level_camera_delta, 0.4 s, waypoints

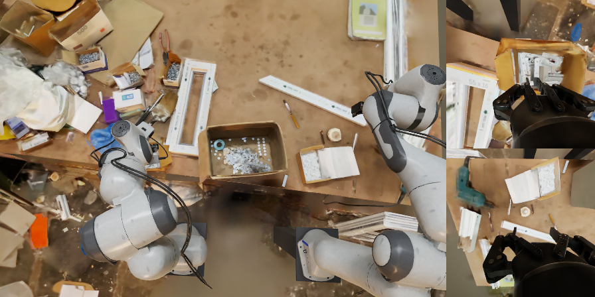R 554 974 332, 0 100 0, -99 0 12, 87. L -357 1214 231, 1 100 -7, -99 0 -15, 24. Camera 1285, 0 98 20, 100 0 0

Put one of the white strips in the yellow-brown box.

R500500500500500500501 L499483500502501500501
